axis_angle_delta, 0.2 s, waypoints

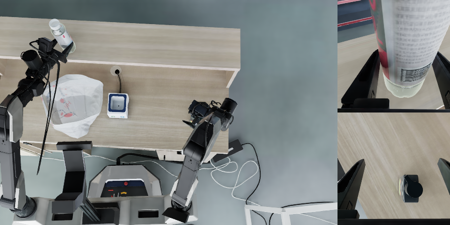R 340 -388 217, 44 62 -66, 83 -56 3, 90. L 634 138 331, 86 -49 -18, -49 -87 1, 57. Camera -12 -284 1489, 27 -1 -96, -3 -100 0

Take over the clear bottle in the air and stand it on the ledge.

right position: -0.5 -5.0 -2.2; rotation: 0.10 0.80 -0.59 1.9; gripper: 9.0
left position: 0.0 0.3 1.9; rotation: -0.25 -0.96 0.12 4.1; gripper: 1.7
